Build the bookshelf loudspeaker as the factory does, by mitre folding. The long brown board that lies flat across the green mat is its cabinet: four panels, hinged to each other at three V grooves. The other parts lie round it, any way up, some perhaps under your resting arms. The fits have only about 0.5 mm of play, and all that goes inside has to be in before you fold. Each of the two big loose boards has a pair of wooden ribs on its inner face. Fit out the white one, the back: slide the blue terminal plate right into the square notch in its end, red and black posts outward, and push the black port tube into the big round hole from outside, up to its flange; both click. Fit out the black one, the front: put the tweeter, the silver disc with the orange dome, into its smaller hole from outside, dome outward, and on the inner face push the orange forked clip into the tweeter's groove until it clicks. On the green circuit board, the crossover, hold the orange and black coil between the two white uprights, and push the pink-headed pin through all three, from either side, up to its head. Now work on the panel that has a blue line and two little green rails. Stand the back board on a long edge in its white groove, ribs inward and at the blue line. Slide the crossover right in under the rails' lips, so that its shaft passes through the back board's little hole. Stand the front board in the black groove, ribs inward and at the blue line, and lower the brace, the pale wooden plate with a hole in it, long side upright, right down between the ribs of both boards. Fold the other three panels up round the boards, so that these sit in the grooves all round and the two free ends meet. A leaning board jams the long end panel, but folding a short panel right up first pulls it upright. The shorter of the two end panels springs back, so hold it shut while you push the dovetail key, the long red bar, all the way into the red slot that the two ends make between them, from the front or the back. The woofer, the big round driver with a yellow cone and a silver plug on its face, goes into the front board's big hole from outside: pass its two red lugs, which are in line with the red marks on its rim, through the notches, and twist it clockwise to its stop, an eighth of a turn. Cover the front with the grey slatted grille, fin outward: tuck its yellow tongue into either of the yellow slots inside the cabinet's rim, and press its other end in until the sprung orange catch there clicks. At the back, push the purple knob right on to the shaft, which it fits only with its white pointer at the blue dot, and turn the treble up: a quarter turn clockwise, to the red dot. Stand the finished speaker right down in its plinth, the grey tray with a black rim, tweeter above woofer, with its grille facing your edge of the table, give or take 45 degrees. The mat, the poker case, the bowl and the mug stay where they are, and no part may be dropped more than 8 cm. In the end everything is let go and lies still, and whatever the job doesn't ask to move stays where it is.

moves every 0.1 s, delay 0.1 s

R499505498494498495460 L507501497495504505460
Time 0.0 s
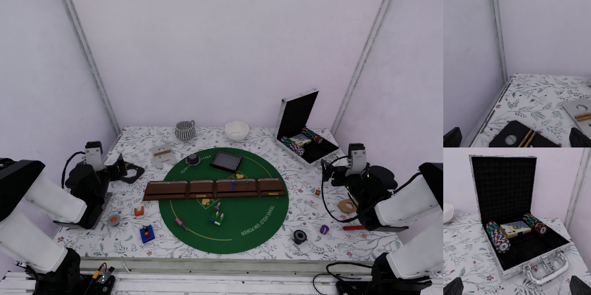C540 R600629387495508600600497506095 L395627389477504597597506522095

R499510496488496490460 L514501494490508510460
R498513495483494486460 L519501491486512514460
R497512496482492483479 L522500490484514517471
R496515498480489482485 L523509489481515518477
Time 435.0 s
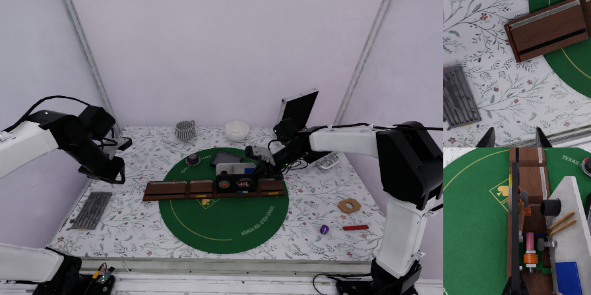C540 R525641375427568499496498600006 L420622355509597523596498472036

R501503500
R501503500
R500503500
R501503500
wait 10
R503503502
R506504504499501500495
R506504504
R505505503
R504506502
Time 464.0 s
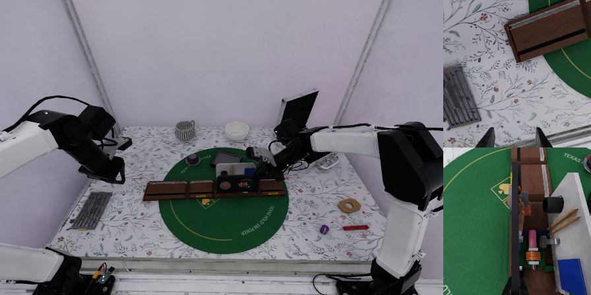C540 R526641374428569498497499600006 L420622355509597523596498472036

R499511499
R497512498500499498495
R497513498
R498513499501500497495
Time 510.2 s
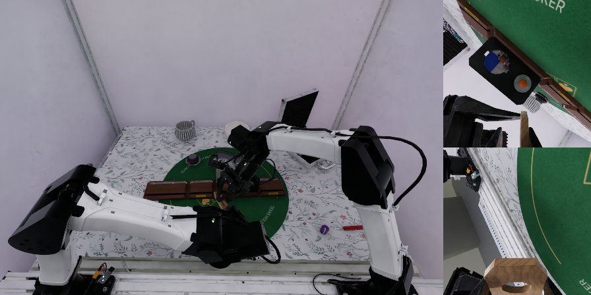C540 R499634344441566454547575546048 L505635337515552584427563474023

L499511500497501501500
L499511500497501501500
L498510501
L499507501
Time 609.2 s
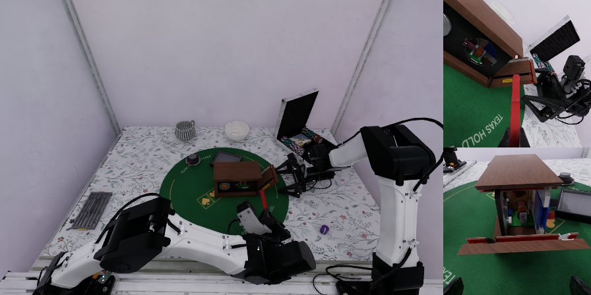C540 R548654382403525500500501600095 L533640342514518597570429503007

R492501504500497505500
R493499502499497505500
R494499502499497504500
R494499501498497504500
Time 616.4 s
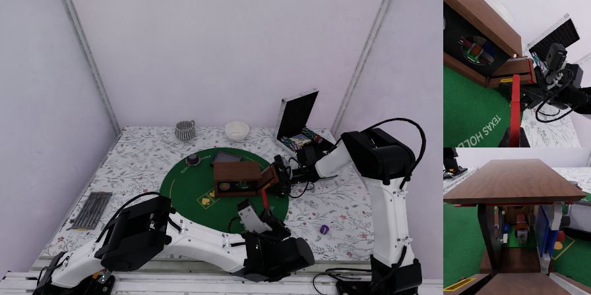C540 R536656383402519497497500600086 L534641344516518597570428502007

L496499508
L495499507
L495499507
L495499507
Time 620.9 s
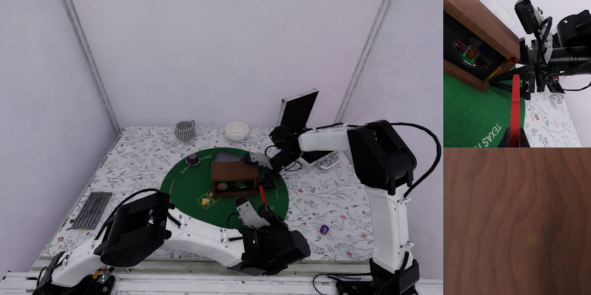C540 R529655383435576497495499600086 L532640347515518597570429503007

R503503498501502490490
R504503499501502491490
R504502500501502493490
R504502500501502495490
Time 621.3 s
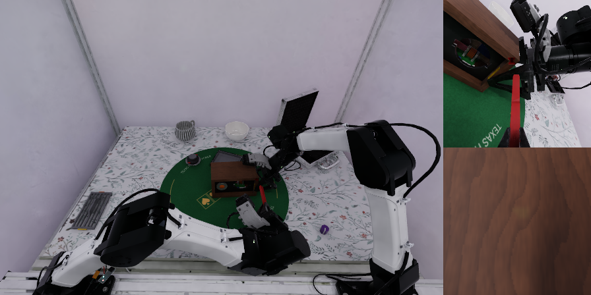C540 R529656383438579497495499600086 L532640347515518597570429503007

R504502500501502495490
R504502500501502495490
R504502500501502496490 L500497489
R504502500501502496490 L500493478
R504502500501502495490 L497491482
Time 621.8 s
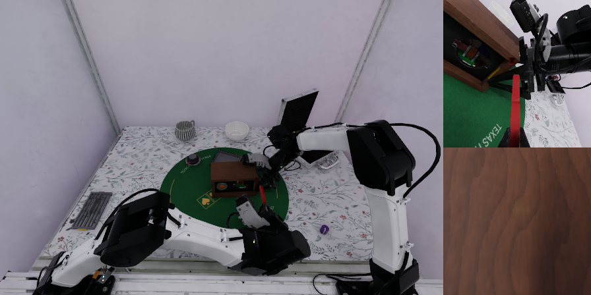C540 R529656383438579497495499600086 L533640346515519597570429503007

R504502500501502495490 L493492488500497500494
R504502500501502496490 L488497507501496501494
R504502500501502496490 L488497521502495501494
R504502500501502496490 L488499527503495501494
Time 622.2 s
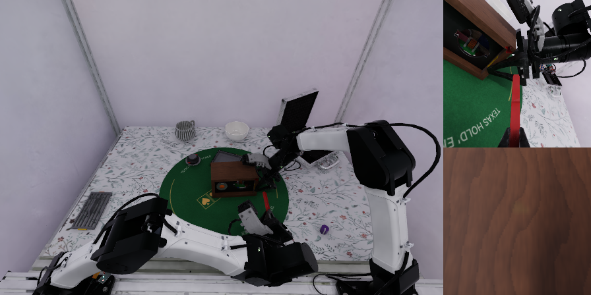C540 R529656383438579497495499600086 L534639340517521596570429503007

R504502500501502496490 L489500528502495501494
R504502500501502496490 L491498521502497500494
R504502500501502495490 L494498516
R504502500501502495490 L495500513
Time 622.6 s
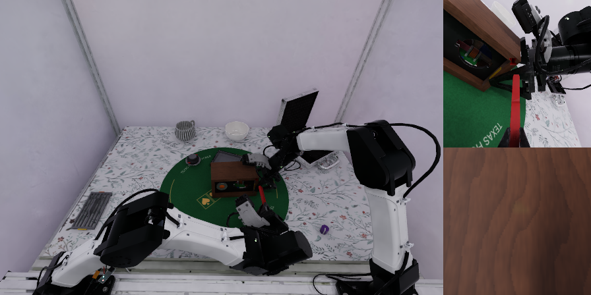C540 R529656383438579497495499600086 L532640347514519597570429504007

R504502500501502496490 L495499514
R504502500501502496490 L495499517
R504502500501502496490 L494500518
R504502500501502495490 L495501516
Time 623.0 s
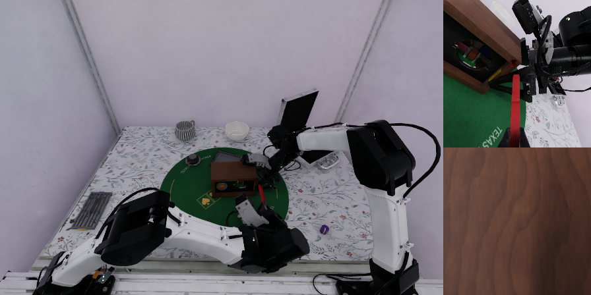C540 R529656383438579497495499600086 L532640349514519597570428504007

R504502500501502496490 L495500512
R504502500501502496490 L496500509
R504502500501502496490 L495501507
R504502500501502496490 L495501507
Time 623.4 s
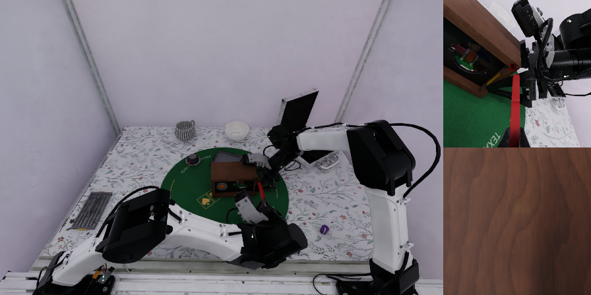C540 R529656383438579497495499600086 L532640350514518597569428504007

R504502500501502496490 L495502507
R504502500501502496490 L495501507
R504502500501502496490 L495501506
R504502500501502496490 L497498505
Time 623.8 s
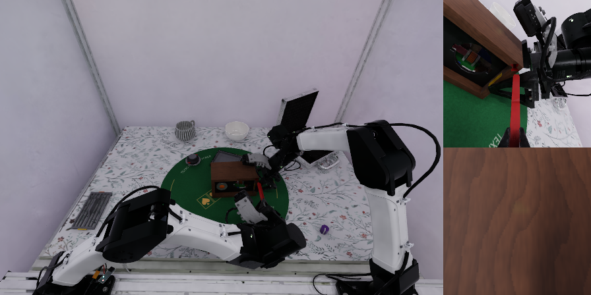C540 R529656383438579497495499600086 L531641351513519597570429504007

R504502500501502496490 L499496502
R504502500501502496490 L500494500
R504502500501502496490 L500495499
R504502500501502496490 L500495499
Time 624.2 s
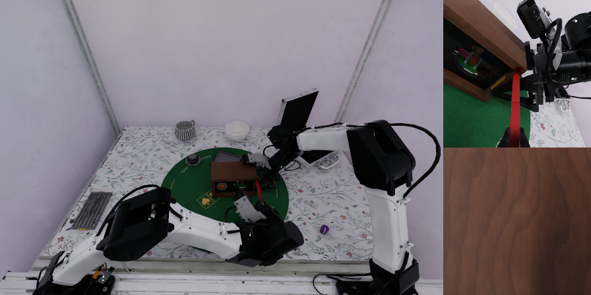C540 R529656383438579497495499600086 L531642352513519597571429504007

R504502500501502496490 L500495499
R504502500501502496490 L500495499
R504502500501502496490 L500495499
R504502500501502496490 L500495499
R504502500501502496490 L500496499
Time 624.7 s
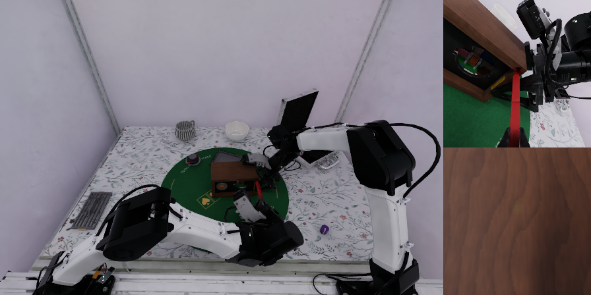C540 R529656383438579497495499600086 L531641352513518597570429504007

R504502500501502496490
R504502500501502496490
R504502500501502496490 L500502499
R504502500501502496490 L500502499
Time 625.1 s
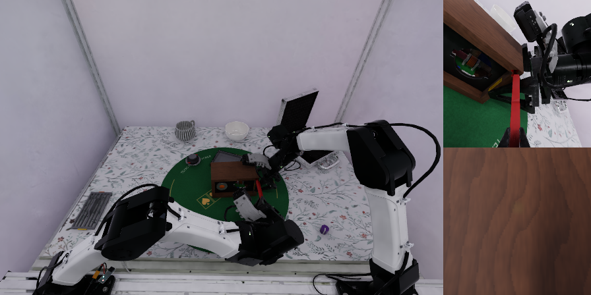C540 R529656383438579497495499600086 L531640352513518597570428504007

R504502500501502496490 L500502499
R504502500501502496490 L500502499
R504502500501502496490 L500502499
R504502500501502496490 L500502499
R504502500501502496490 L500502501
R504502500501502496490 L499502502
R504502500501502496490 L499502503
R504502500501502496490 L499503504
R504502500501502496490 L499502504
R504502500501502496490 L500501504
R504502500501502496490 L500500504
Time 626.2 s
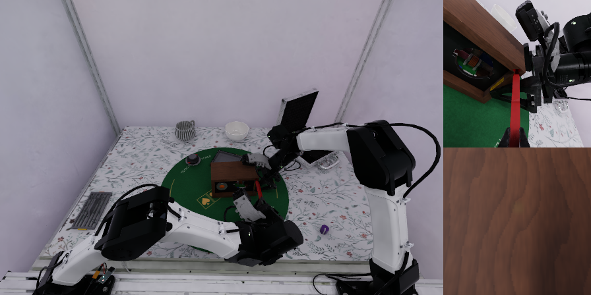C540 R529656383438579497495499600086 L530641352513519597570429504007

R504502500501502496490 L500499504
R504502500501502496490 L500499504
R504502500501502496490 L500499504
R504502500501502496490 L500499504
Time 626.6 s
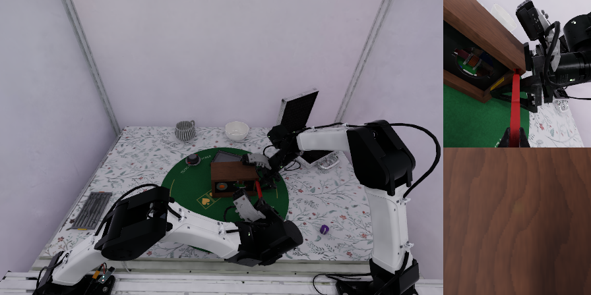C540 R529656383438579497495499600086 L530641352513519597570429504007

R504502500501502496490 L500500503
R504502500501502496490
R504502500501502496490
R504502500501502496490
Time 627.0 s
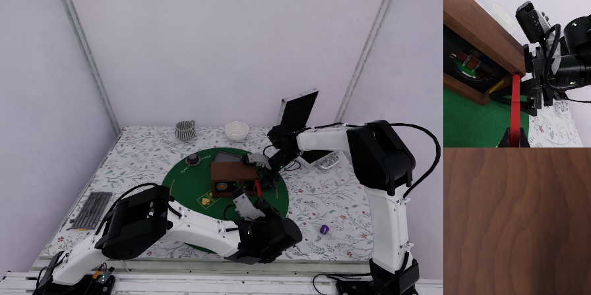C540 R529656383438579497495499600086 L530641353513518597570429504007

R504502500501502496490
R504502500501502496490 L500500501499501501494
R504502500501502496490 L500500503
R504502500501502496490 L499500504
R504502500501502496490 L499499505
R504502500501502496490 L499498506
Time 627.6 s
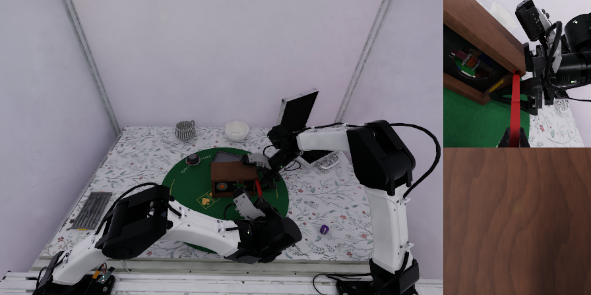C540 R529656383438579497495499600086 L530641354514519597571429504007

R504502500501502496490 L500497505
R504502500501502496490 L500497506
R504502500501502496490 L500500500500500500494
R504502500501502496490
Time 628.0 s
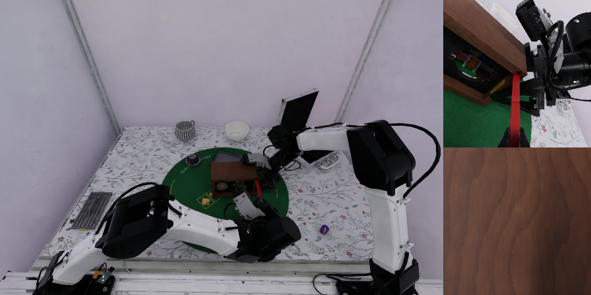C540 R529656383438579497495499600086 L530641354514519597572430504007

R504502500501502496490
R504502500501502496490
R504502500501502496490
R504502500501502496490
R504502500501502496490
R504502500501502496490
R504502500501502496490
R504502500501502496490
R504502500501502496490
R504502500501502496490
R504502500501502496490
R504502500501502496490
R504502500501502496490
R504502500501502496490
R504502500501502496490 L499500502
R504502500501502496490 L499500503500499498494
R504502500501502496490 L498499504
R504502500501502496490 L497498505
R504502500501502496490 L497497505
R504502500501502496490 L497496505
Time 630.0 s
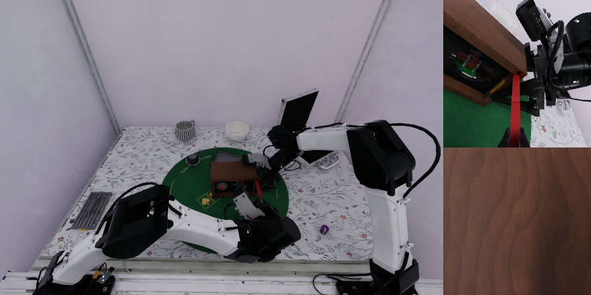C540 R529656383438579498495499600086 L530641354514519597571430504007

R504502500501502496490 L497495505
R504502500501502496490 L497495505
R504502500501502496490 L497494505
R504502500501502496490 L496493505
R504502500501502496490 L497494506
R504502500501502496490 L497496506
R504502500501502496490 L497496507
R504502500501502496490 L497497507
R504502500501502496490 L498497505
R504502500501502496490 L499496504
R504502500501502496490 L499496504
R504502500501502496490 L499496504
R504502500501502496490 L499496504
R504502500501502496490 L499496504
R504502500501502496490 L499496504
R504502500501502496490 L499496504
R504502500501502496490 L499496504
R504502500501502496490 L499496504
R504502500501502496490 L499496503
R504502500501502496490 L499496503
R504502500501502496490 L499497503
R504502500501502496490 L499497503
R504502500501502496490 L499497503
R504502500501502496490 L499497503
R504502500501502496490 L500498499
R504502500501502496490 L501500495500500500494
R504502500501502496490 L501501493
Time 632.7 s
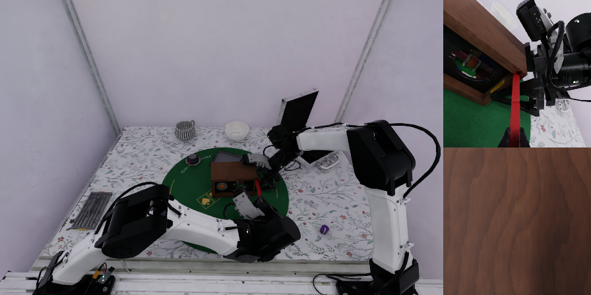C540 R529656383439579498495499600086 L530641354514520597571429504007

R504502500501502496490 L501499493
R504502500501502496490 L500498492
R504502500501502496490 L500498492
R504502500501502496490 L500496491
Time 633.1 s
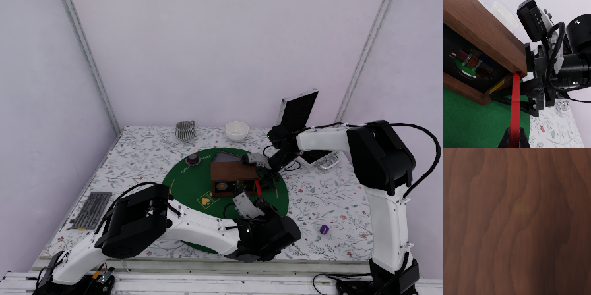C540 R529656383439579498495499600086 L530641354514520597570429505007

R504502500501502496490 L500497493
R504502500501502496490 L499498495
R504502500501502496490 L500498497
R504502500501502496490 L500498498
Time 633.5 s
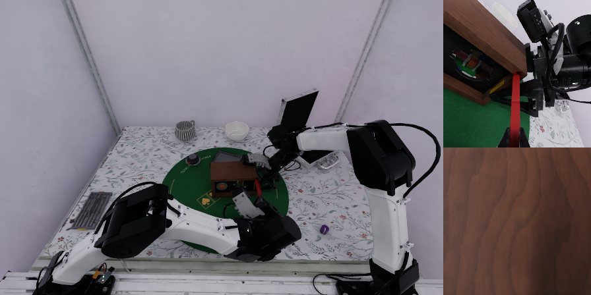C540 R529656383439579498495499600086 L530641354514520597570429505007

R504502500501502496490 L500498497
R504502500501502496490 L500498497
R504502500501502496490 L500498497
R504502500501502496490 L500498497
R504502500501502496490 L500498497
R504502500501502496490 L500498497
R504502500501502496490 L500498498
R504502500501502496490 L500499498
R504502500501502496490 L499500498
R504502500501502496490 L499501498
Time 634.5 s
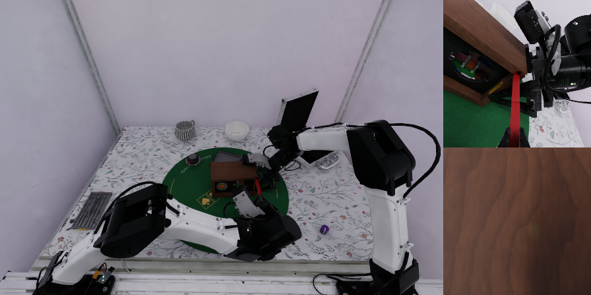C540 R529656383439579498495499600086 L530640354514520597571429504007

R504502500501502496490 L500502498
R504502500501502496490 L499502498
R504502500501502496490 L499502498
R504502500501502496490 L499502498
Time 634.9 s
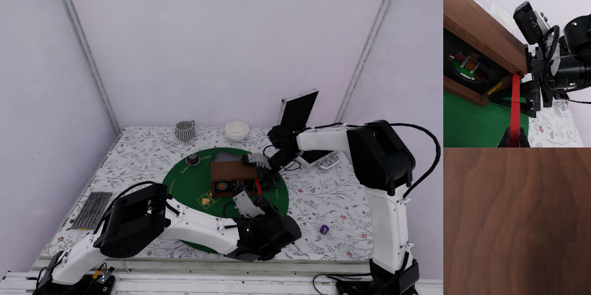C540 R529656383439579498495499600086 L530640354514520597570429504007

R504502500501502496490 L499502498
R504502500501502496490 L499502498
R504502500501502496490 L499502498
R504502500501502496490 L499502498
R504502500501502496490 L499502498
R504502500501502496490 L499502499
R504502500501502496490 L499502499
R504502500501502496490 L500502499
R504502500501502496490 L500502499
R504502500501502496490
R504502500501502496490
R504502500501502496490 L500502498
R504502500501502496490 L501503498500500500494
R504502500501502496490 L501504496
R504502500501502496490 L501505495
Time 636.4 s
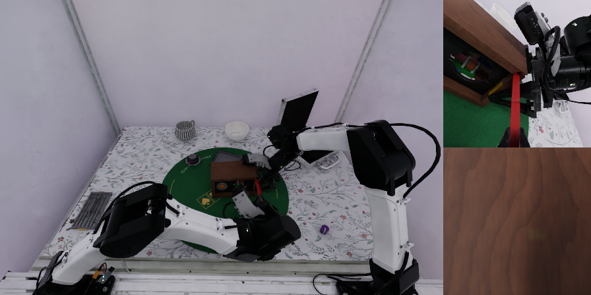C540 R529656383439579498495499600086 L530640354514519597570429504007

R504502500501502496490 L502504492
R504502500501502496490 L503504490
R504502500501502496490 L503505490
R504502500501502496490 L504504492
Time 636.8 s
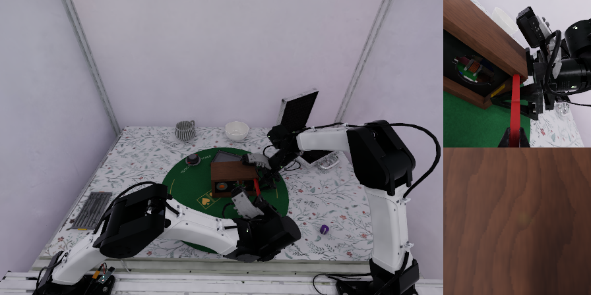C540 R529656383439579498495499600086 L529640354512519598571429505007

R504502500501502496490 L505504493499503499494
R504502500501502496490 L506504493499503499494
R504502500501502496490 L506504494498503498494
R504502500501502496490 L506503494498503498494
R504502500501502496490 L506503494499503498494
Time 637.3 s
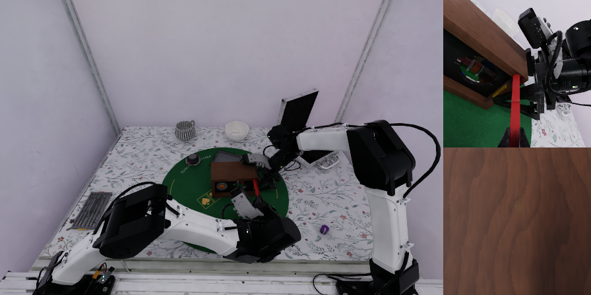C540 R529656383439579498495499600086 L529640353512518598571429505007

R504502500501502496490 L505503496499502499494
R504502500501502496490 L504503498
R504502500501502496490 L503504500
R504502500501502496490 L503503500
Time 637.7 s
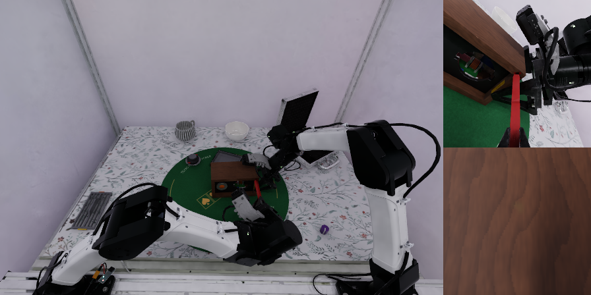C540 R529656383439579498495499600086 L529640352513518597570429504007

R504502500501502496490 L503503500
R504502500501502496490 L502503500
R504502500501502496490 L502502500
R504502500501502496490 L501502500
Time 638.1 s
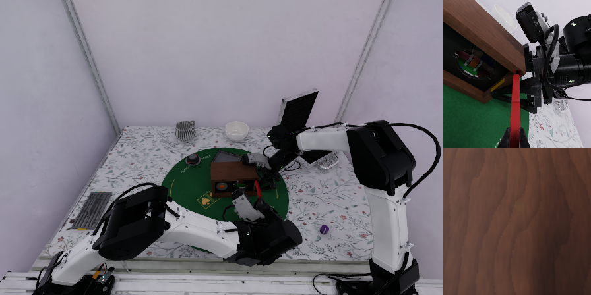C540 R529656383439579498495499600086 L530640352514519597570429504007

R504502500501502496490 L501502500
R504502500501502496490
R504502500501502496490
R504502500501502496490
R504502500501502496490
R504502500501502496490 L500502500
R504502500501502496490 L500503500
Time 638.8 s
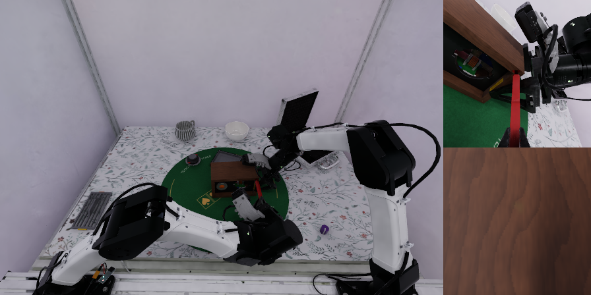C540 R529656383439579498495499600086 L530640352514519597570428504007

R504502500501502496490 L500503500
R504502500501502496490 L500503500
R504502500501502496490 L500503500
R504502500501502496490
R504502500501502496490
R504502500501502496490
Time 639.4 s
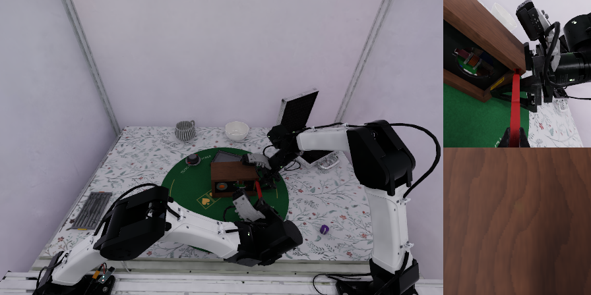C540 R529656383439579498495499600086 L530641352514519597570429504007

R504502500501502496490
R504502500501502496490 L499498502
R504502500501502496490 L499497504
R504502500501502496490 L499497504
R504502500501502496490 L499496504
R504502500501502496490 L499497504
R504502500501502496490 L499496504
R504502500501502496490 L499496504
R504502500501502496490 L499496504
R504502500501502496490 L499497504
R504502500501502496490 L499496504
R504502500501502496490 L499496504
R504502500501502496490 L498497504
R504502500501502496490 L498497503
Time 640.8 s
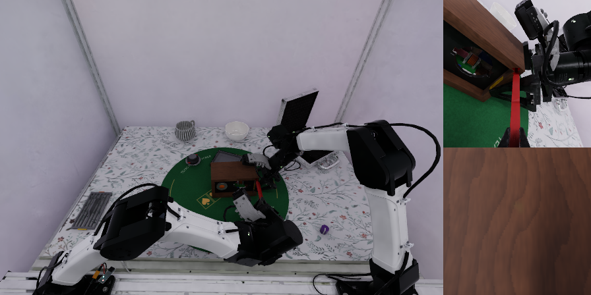C540 R529656383439579498495499600086 L531641352514519597570429504007

R504502500501502496490 L498497503
R504502500501502496490 L498498501
R504502500501502496490 L498498500
R504502500501502496490 L499498499
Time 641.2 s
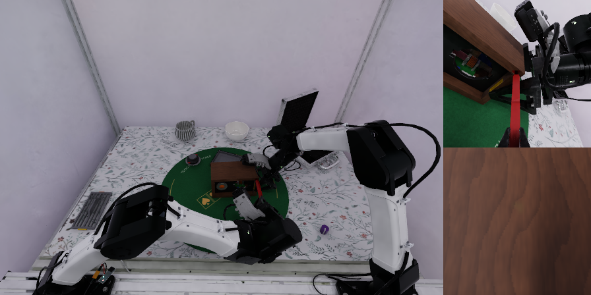C540 R529656383439579498495499600086 L530641353514519597570429504007

R504502500501502496490 L499498499
R504502500501502496490 L499497499
R504502500501502496490 L499497499
R504502500501502496490 L500497499
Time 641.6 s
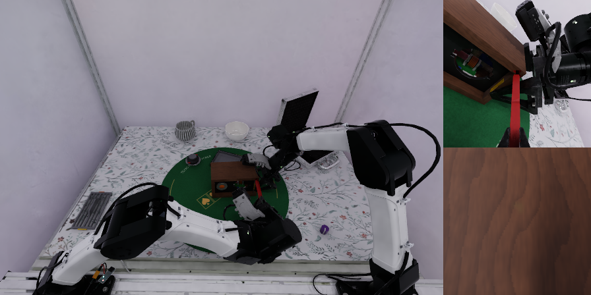C540 R529656383439579498495499600086 L530641353514519597570429504007

R504502500501502496490 L500496500
R504502500501502496490 L501495500
R504502500501502496490 L501495500
R504502500501502496490 L501497500
